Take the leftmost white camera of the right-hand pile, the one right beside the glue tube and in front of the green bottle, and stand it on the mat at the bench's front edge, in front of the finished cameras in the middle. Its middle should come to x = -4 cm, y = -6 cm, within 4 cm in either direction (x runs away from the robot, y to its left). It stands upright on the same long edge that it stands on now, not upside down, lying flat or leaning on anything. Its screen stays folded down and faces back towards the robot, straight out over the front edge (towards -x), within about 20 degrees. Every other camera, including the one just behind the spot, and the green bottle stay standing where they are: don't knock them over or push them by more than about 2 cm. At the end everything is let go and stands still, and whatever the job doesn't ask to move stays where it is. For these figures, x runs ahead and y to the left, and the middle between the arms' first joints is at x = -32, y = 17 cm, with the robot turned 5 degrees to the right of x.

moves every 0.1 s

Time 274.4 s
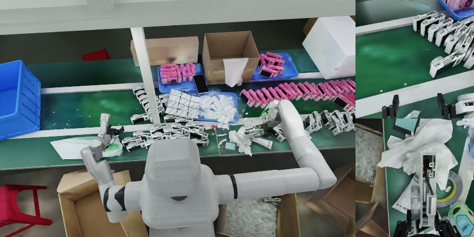C561 R618775382502600508478493597037e628695299 L403776391510559580599502486070e424768272

R436498511506458500490e498503508
R431495508506456500490e498502510
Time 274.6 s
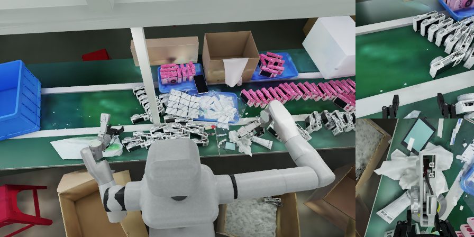C561 R605775383499599511449490585037e628696301 L403776391510559580599502486070e424768272

R429494499505453500490e498501511
R430491493505452500490e498499511
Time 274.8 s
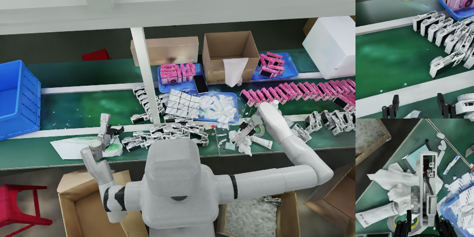C561 R591775381495599513422488562037e628696303 L403776391510559580599502486070e424768272

R434491485504453500490e498497511
R440491478503455499490e497496512
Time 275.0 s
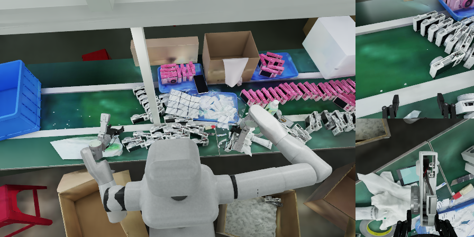C561 R578774377491599512406488532037e627696305 L403776391510559580599502486070e424768272

R449490473502457498490e497495511
R458491469501459497490e497494511
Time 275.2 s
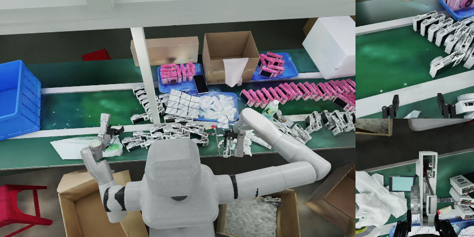C561 R568773370490599509401490501037e627695307 L403776391510559580599502486070e424768272

R468493468500462496490e497493510
R476494470500466495490e497493509
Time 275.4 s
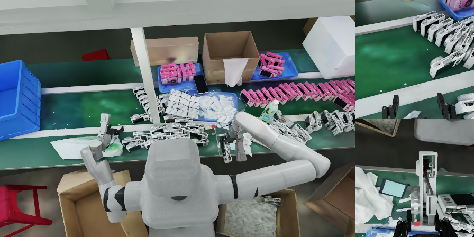C561 R563772363491599505404493474037e626693308 L403776391510559580599502486070e424768272

R484494474500472496490e498494507
R489495478499478496490e498495505
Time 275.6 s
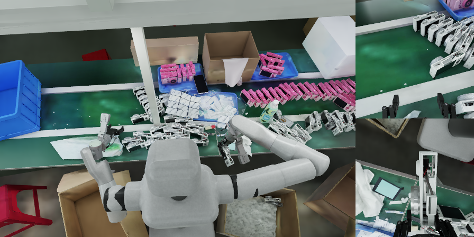C561 R560771357494600503410495457037e626692309 L403776391510559580599502486070e424768272

R494497484500484497490e499496504
R496498491500490498490e499497502
